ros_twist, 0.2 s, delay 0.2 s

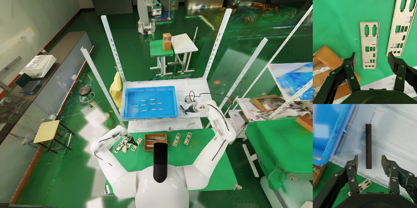R 600 -323 353, 53 12 -84, 35 -93 9, 49. L 422 241 69, 11 -7 -99, 58 82 1, 67. Camera -98 9 1373, 62 -3 -78, -9 -99 -3

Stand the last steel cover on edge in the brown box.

right_twist: {linear: {x: 0.061, y: 0.020, z: -0.092}, angular: {x: 0.01, y: -0.01, z: 0.00}}
right_gripper: {position: 0.036}
left_twist: {linear: {x: 0.000, y: 0.000, z: 0.000}, angular: {x: 0.00, y: 0.00, z: 0.00}}
left_gripper: {position: 0.068}
